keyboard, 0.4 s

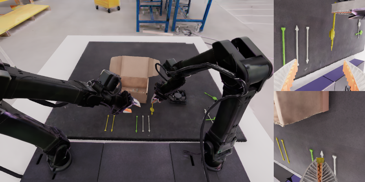R 85 554 503, -57 82 1, 82 56 -11, 2. L -12 507 420, 70 67 25, 70 -72 0, 53. Camera 629, 0 69 72, 100 0 0

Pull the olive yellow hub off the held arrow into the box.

R> a17 r2 s5 q1 j2 x2 L> d1
